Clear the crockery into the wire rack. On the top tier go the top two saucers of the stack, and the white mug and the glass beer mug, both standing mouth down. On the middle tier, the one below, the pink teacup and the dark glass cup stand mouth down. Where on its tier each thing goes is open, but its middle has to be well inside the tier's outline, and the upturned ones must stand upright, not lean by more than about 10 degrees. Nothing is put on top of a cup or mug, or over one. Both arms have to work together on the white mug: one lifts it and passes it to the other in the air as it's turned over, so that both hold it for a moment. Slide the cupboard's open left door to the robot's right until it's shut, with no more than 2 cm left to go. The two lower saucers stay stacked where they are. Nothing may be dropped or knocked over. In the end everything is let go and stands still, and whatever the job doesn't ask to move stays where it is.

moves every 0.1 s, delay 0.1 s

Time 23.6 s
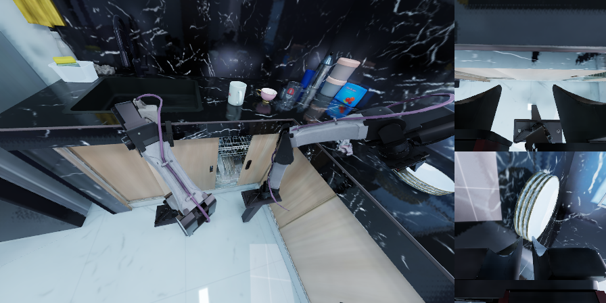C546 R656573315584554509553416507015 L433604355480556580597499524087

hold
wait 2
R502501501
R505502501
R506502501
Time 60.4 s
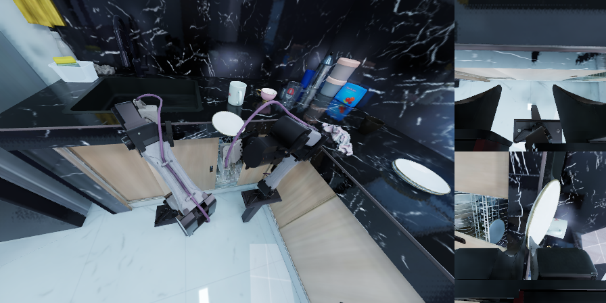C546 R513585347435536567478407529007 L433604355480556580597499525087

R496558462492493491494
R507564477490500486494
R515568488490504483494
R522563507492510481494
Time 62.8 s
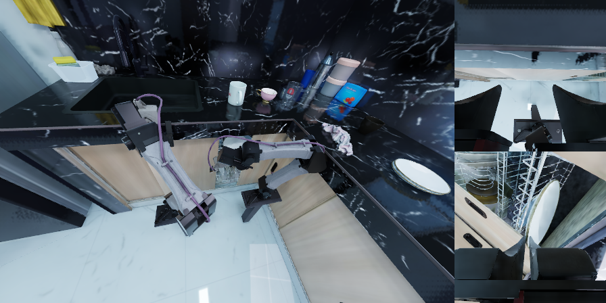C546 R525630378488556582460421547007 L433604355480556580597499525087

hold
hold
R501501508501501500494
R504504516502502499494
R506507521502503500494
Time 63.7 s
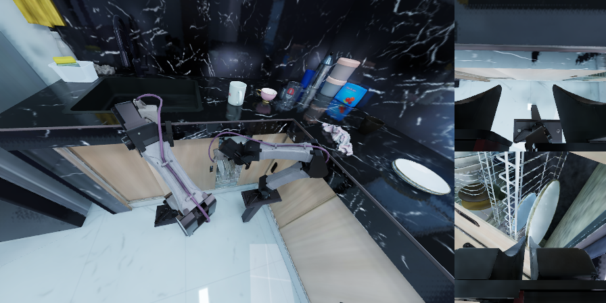C546 R526630388489548587475414545007 L433604355480556580597499525087

R506515519500499502494
R507516519499497502494
R509517519498496503494
R510515518497494504494
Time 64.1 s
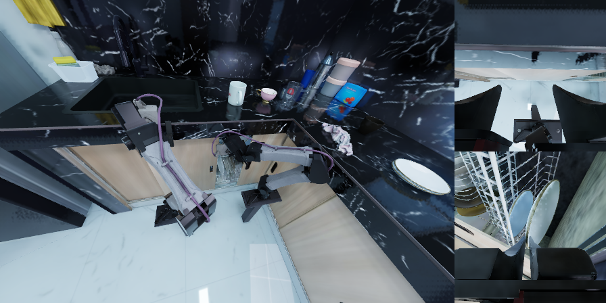C546 R531632397490543590486410541007 L433604355480556580597499525087

R509513517496493505494
R507511512495491505494
R503511508493489504494
R499511503491488502494
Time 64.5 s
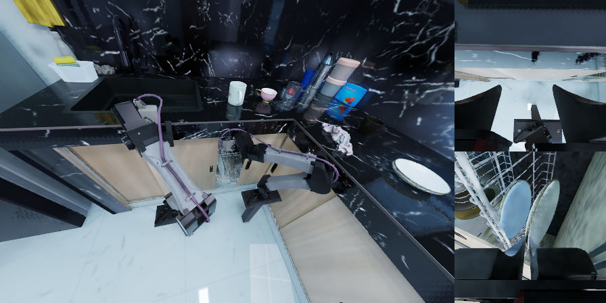C546 R538633403489542590492409542007 L433604355480556580597499525087

R497511501489488501494
R495512498488489499494
R493507498489490500494
R491500498490490501494
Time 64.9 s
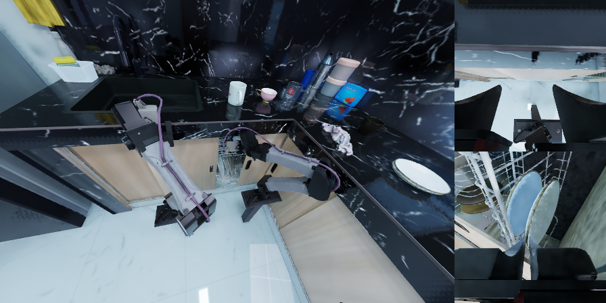C546 R542638403488554584486416552007 L433604355480556580597499525087

R491496499491491502494
R491496499492492502494
R494497499492493501494
R495498499492494500494
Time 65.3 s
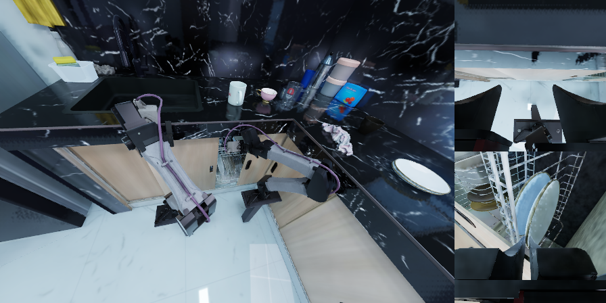C546 R542638402485560578483420558007 L433604355480556580597499525087

R497499499492495499494
R500500498493497498494
R503501497492498497494
R502501499495499498494
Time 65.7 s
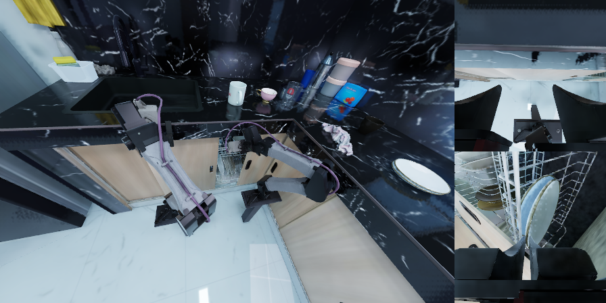C546 R543638400483568571478427564007 L433604355480556580597499525087

R502500502497500498494
R502499502
R502499502
R502499502
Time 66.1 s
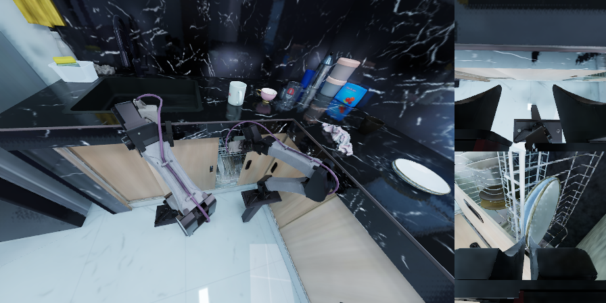C546 R543639400482569570477428565007 L433604355480556580597499525087

R502499502
R502499502
R502499502
R502498502
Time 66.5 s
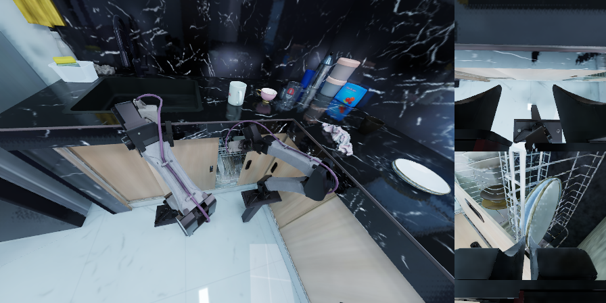C546 R543639400483570569477429566007 L433604355480556580597499525087

R502498501
R502498501
R502498501
R502498501
R502498502501501500514
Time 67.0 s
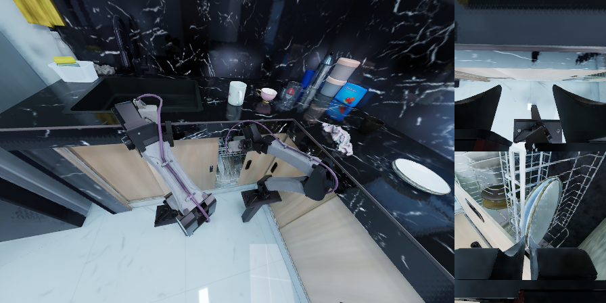C546 R543639400483571569476429567007 L433604355480556580597499525087

R502497502502502500510
R502494498502502501507
R504494493
R501491490501503500500
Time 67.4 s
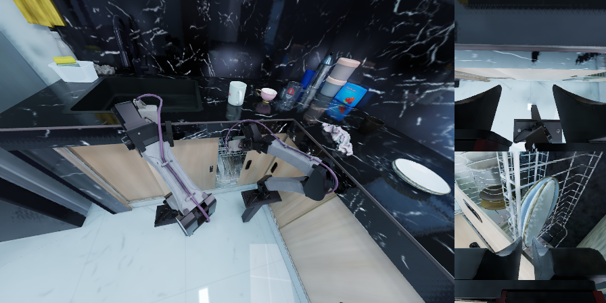C546 R542638401483570569477429566016 L433604355480556580597499525087

R498488488502503501500
R495489487502503502500
R491491485501502504500
R488495483499501505500
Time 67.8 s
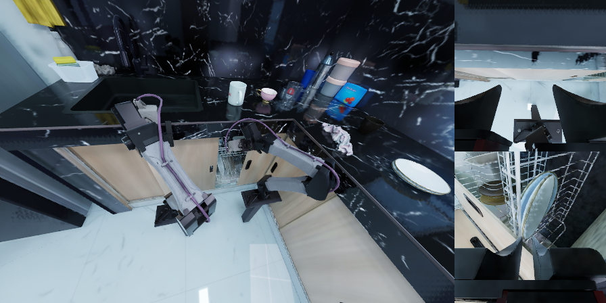C546 R543634398487569571476428566016 L433604355480556580597499525087

R485500481498500506500
R481509478494499508500
R478517475490497509500
R480522470483499511500
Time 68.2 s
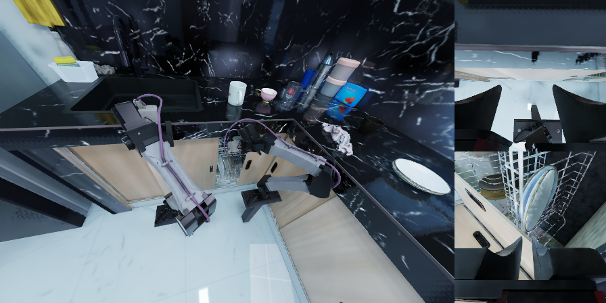C546 R544633394492569572477428566016 L433604355480556580597499525087

R482526464476500512500
R491512461473503517500
R498498458472505522500
R502476464478508528500
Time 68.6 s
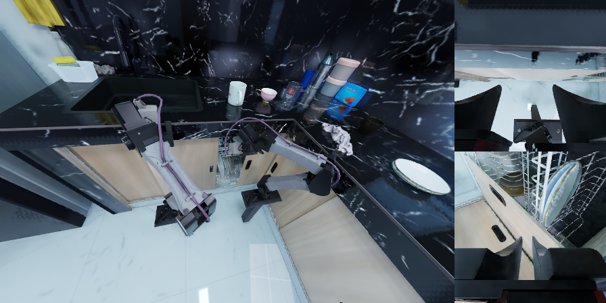C546 R547635386496580560483440578016 L433604355480556580597499525087

R503462470484510532500
R499454478490510534500
R496451484493509534500
R491451490495508533512
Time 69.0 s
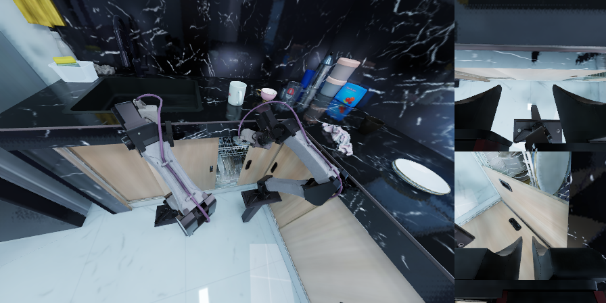C546 R560615380490581557519445581016 L433604355480556580597499525087

R487449495498507533512
R483450502501505532515
R481451507502504532508
R480452512505503533513
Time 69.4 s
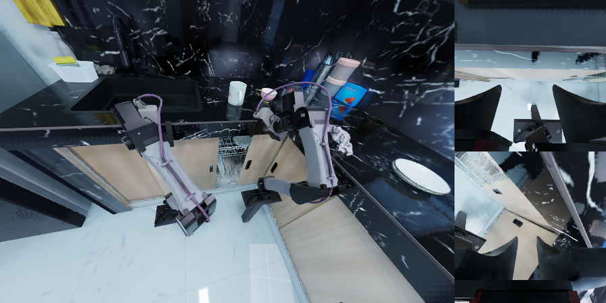C546 R567594380487573567551447568036 L433604355480556580597499525087

R480451516507502533509
R480453521509501534513
R480452527511500536508
R482453532512499537513
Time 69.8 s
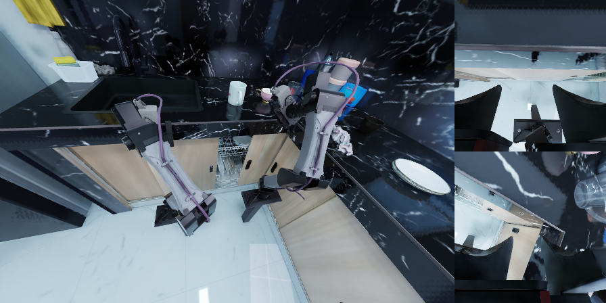C546 R573576387487559580573451548052 L433604355480556580597499525087

R484453535513497538509
R489452538514496540513
R493452540514495541509
R498454543514492541513
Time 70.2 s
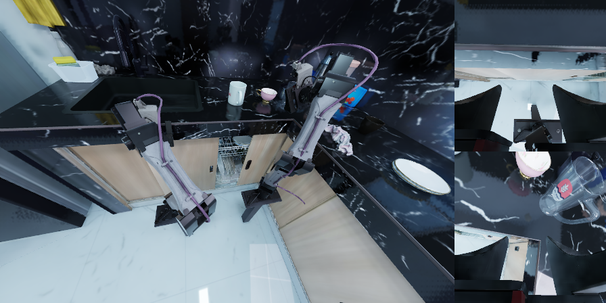C546 R582560400487541590590466529069 L433604355480556580597499525087

R501456542514491542509
R504461542512489539513
R506469542510487538509
R502481545508486530506
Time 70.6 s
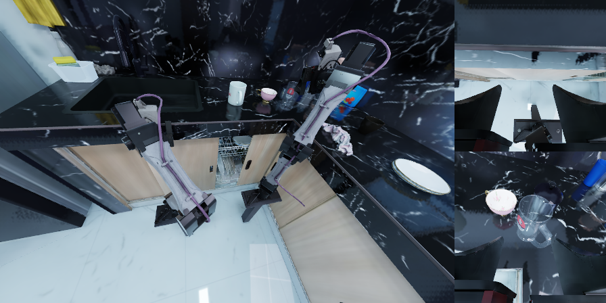C546 R595544415485516598597485517085 L433604355480556580597499525087

R496493546505486525500
R481505540502484517500
R472516537499483511500
R470519526497484509500
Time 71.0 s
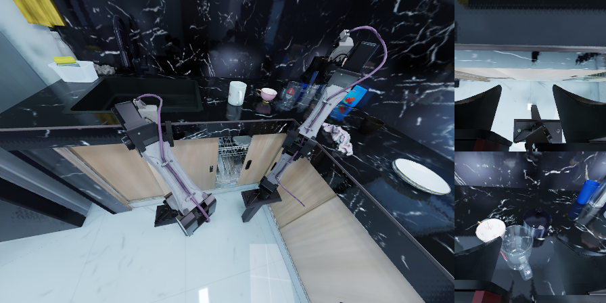C546 R600539427483504598598493518086 L433604355480556580597499525087

R474515513496486507500
R475511505497488507500
R474508503497487506500
R473508503497487506500
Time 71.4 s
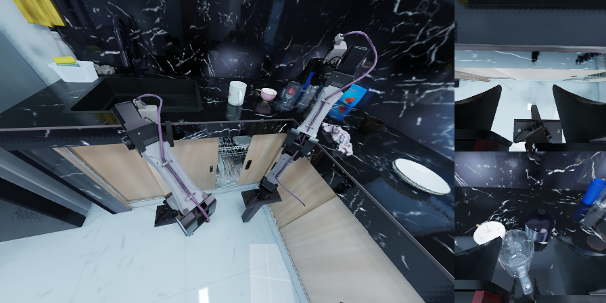C546 R600542431481504598598495519086 L433604355480556580597499525087

R472506502498486505500
R476505501498488504500
R481504499499490503500
R485501497500492501500
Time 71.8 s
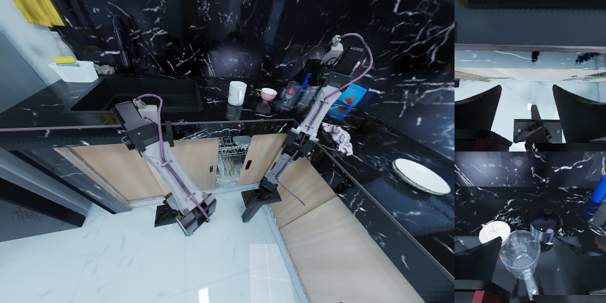C546 R596544433476505597597499524086 L433604355480556580597499525087

R490500497500494501500
R493497497501496500500
R496497497
R498497498
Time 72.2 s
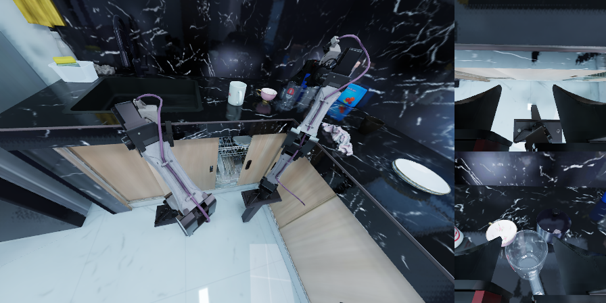C546 R593544432470506595596501530086 L433604355480556580597499525087

R499498499
hold
hold
R502501501
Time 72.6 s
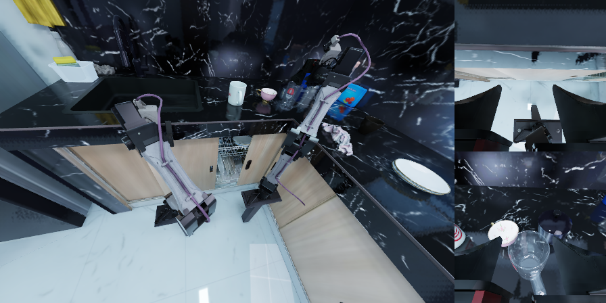C546 R593544432470505595595500530086 L433604355480556580597499525087

R502501501
R502501501
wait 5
R501505505499502499500
R501510510499503499500
R501514510498503497500
R502515507497502496500
R501516502495501496500
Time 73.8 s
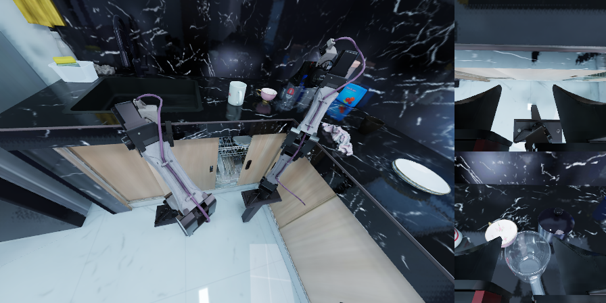C546 R592548435471507595596502529086 L433604355480556580597499525087

R500519498493501497500
R500513499496500497500
R501506500499500496500
R501503501500500497500
